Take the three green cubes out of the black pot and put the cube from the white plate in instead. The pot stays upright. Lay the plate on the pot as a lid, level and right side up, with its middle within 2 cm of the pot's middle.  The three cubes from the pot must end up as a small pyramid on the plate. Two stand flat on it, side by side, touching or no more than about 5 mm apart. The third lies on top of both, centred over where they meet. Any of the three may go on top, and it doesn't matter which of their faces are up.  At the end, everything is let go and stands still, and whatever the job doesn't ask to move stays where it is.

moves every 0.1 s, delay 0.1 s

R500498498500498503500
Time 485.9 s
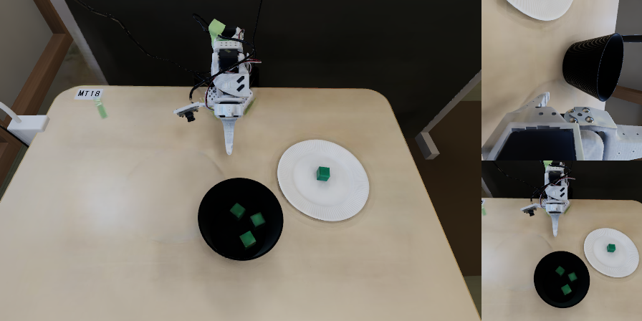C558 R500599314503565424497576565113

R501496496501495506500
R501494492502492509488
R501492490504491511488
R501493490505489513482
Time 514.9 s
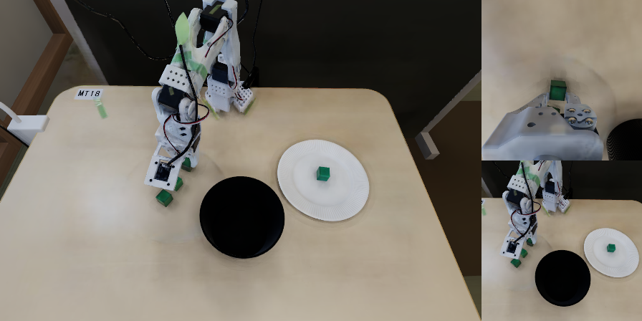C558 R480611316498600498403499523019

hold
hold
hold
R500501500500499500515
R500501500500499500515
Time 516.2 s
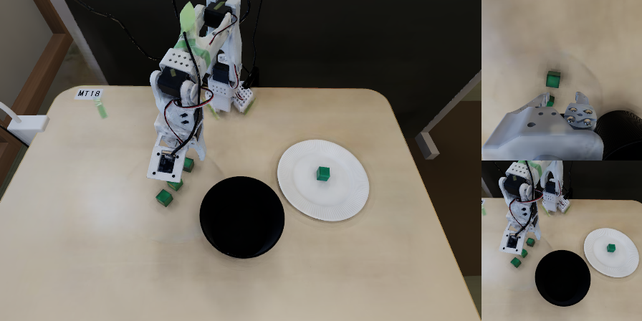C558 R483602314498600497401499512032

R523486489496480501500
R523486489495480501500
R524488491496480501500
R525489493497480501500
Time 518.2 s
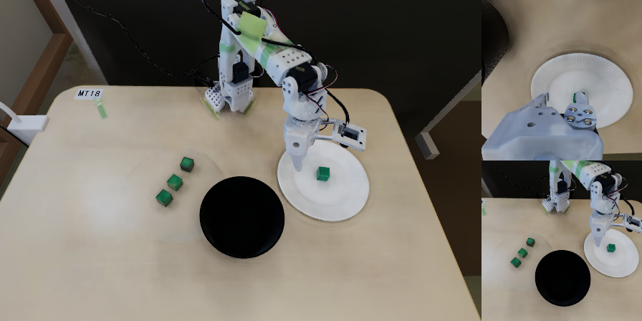C558 R532601312518595476465483408032

R515506508498489499500
R515506509498489500500
R510505507499492500500
R507505506499494500500
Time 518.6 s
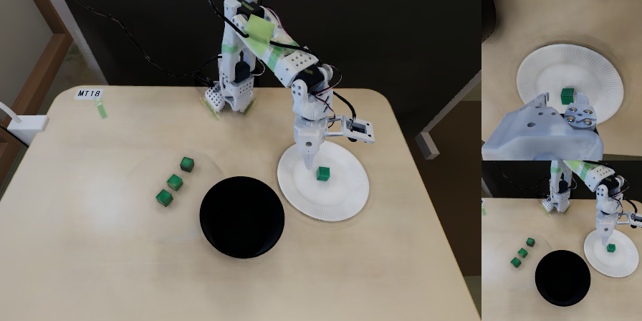C558 R537603315521595476476481405032

R507504506499494500500
R507503506499494500500
R508503505499494500500
R506503505500496500500
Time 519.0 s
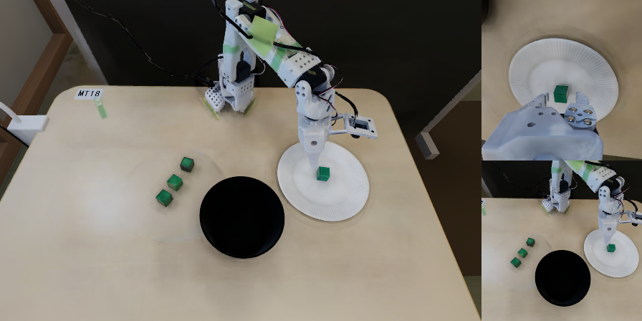C558 R540605316523594476483480404032

R505503505499496500500
R506503504499495499500
R504502504499496500500
R503500502
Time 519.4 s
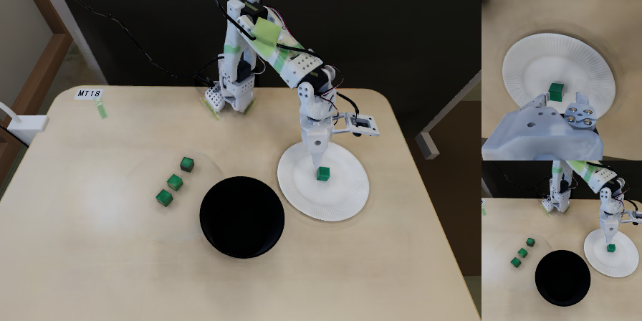C558 R541606317525594476487479403032

R502500502
R502499501
R502499501
R502500501
R501500501
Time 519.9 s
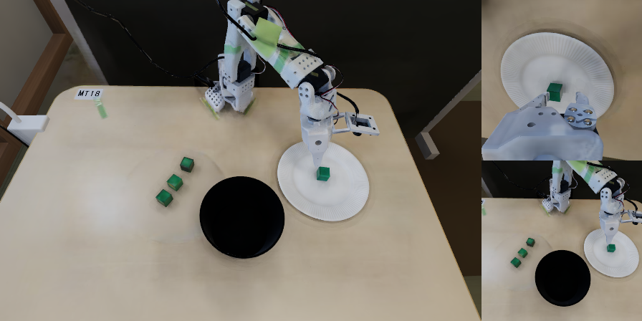C558 R542606318525594476488479403032

hold
hold
R507502494
R513505488499500498500
R511508488
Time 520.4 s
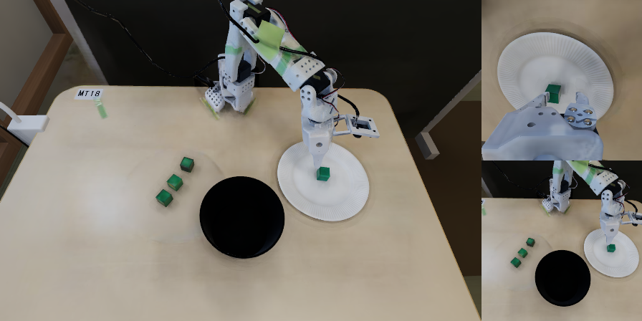C558 R543607317524594478489480403032

R507509491499501499500
R503510493
R501510494500502500500
R500507496
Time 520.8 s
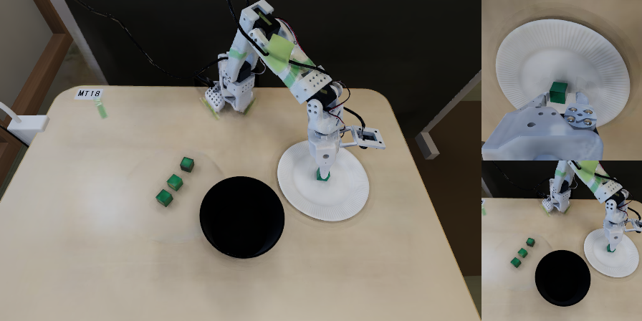C558 R545611314525594477489479403032

R501502497
R500500498500501499467
R500499498500501499467
R500499498499501499478
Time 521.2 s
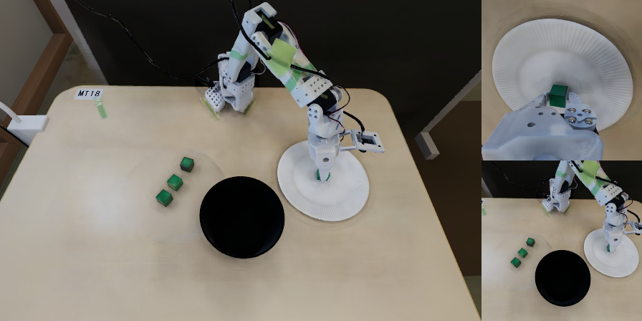C558 R546613314524594477489479403020

R500499498500501499482
R500500499500501500482
R499500499500501500482
R498485497500503499490
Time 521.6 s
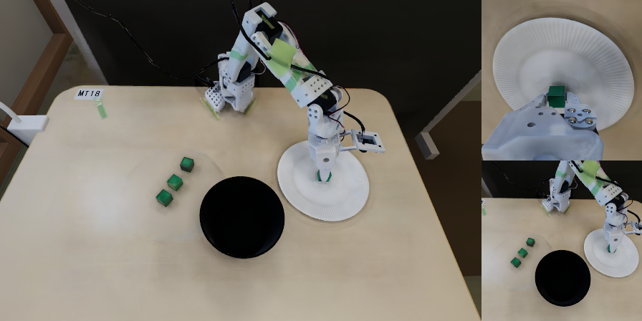C558 R546613314525594476489479403019

R497471496501506499490
R493470489500512497490
R489475483500517495490
R485480481501519496490
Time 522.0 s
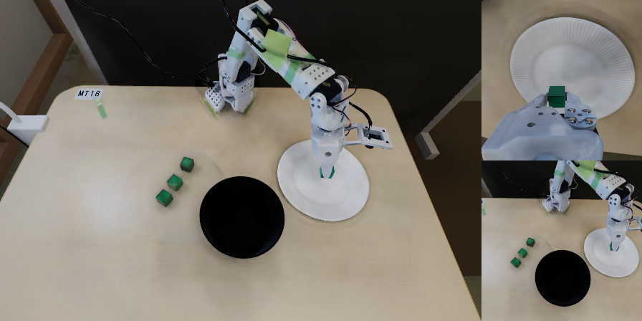C558 R544605311524594475479480404019

R485481482500519495490
R484483483501520496490
R483485483502520497490
R483485483501519496490
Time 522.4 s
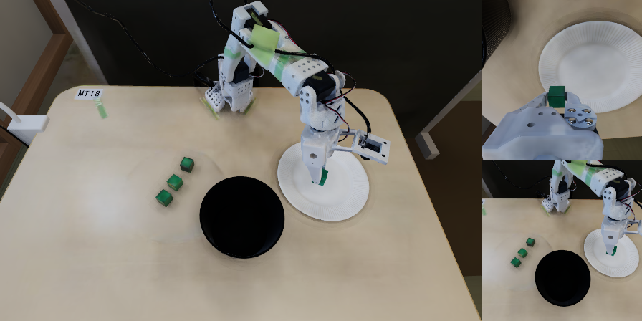C558 R538597304521593470453483414019

R482485484501519496490
R481485485501519496490
R480486485501519496490
R479489487501519497490
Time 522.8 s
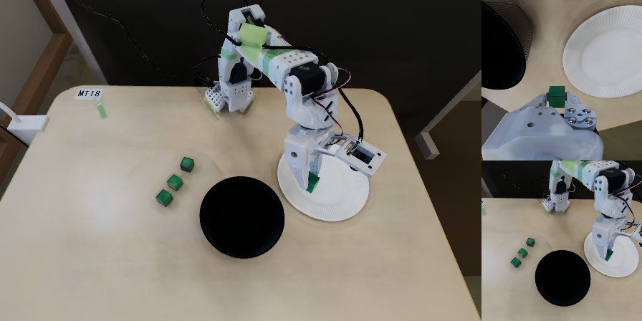C558 R531591297518592464431486429019

R479491487501519496490
R478494487502519496490
R478496488502519496490
R478500489502519496490
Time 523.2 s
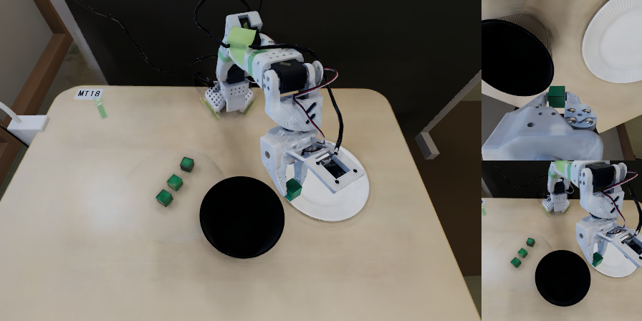C558 R522587291513591461414491450019

R477503490502519497490
R486503495502512498490
R488504497502510498490
R487505496502510498490
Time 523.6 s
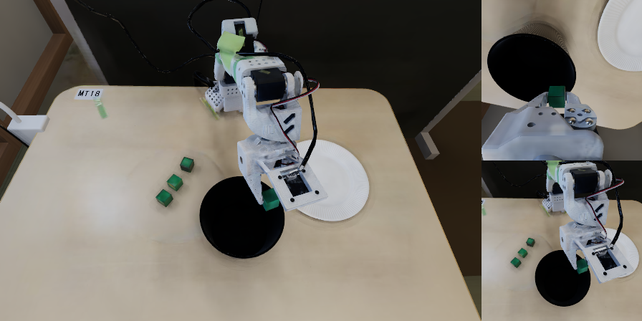C558 R515587288509591460405496469019

R486506495502511498490
R491505497502507499490
R493503498501506499490
R493502498500506499490
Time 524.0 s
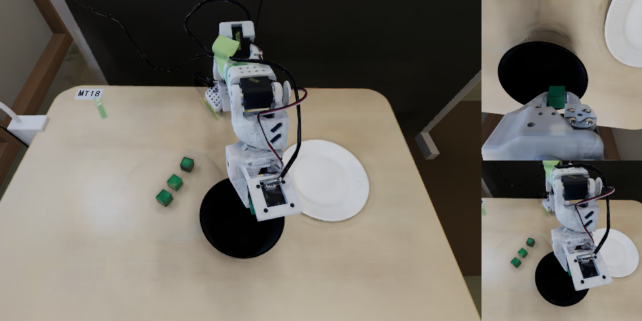C558 R511589287506592462402498480019

R491503498500506499490
R492503497500507499490
R495501498500505499490
R495502499501504499490
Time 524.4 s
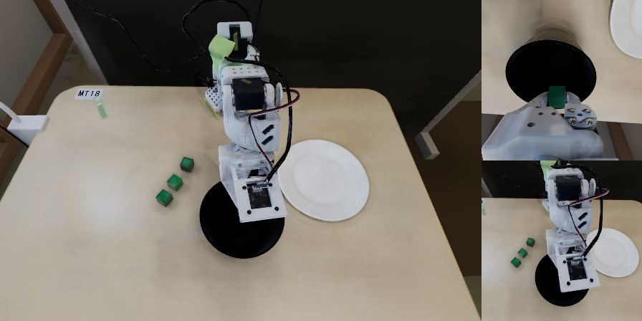C558 R509589286505592461401499487019

R494503499501505499490
R496503500501503499490
R498501500
hold
